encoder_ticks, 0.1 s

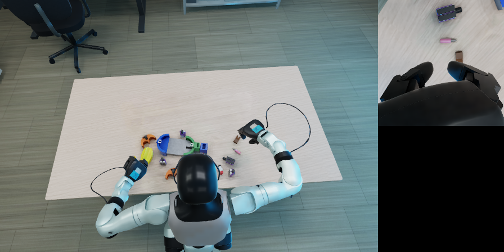R joints -41 -86 37 10 -15 -26 4, 301 -248 175, 0 0 -100, 70 72 0, 21, tips -11 67 126, -10 96 123, -47 42 56. L joints 23 74 -6 -11 78 13 41, 235 291 106, 62 33 -72, 50 -87 3, 13, tips 9 71 124, 9 90 127, 46 40 54. Camera -112 27 1105, 47 -1 -88, -5 -100 -2
1582,1065,2474,2162,1879,1750,2089,21,-11,67,126,-10,96,123,-47,42,56,2305,2894,1984,1923,2940,2198,2513,13,9,71,124,9,90,127,46,40,54

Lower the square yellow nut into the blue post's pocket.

1582,1065,2474,2162,1879,1750,2089,26,-11,68,125,-10,95,123,-47,42,55,2276,2911,2014,1783,2821,2170,2345,0,9,71,124,10,90,127,46,40,54
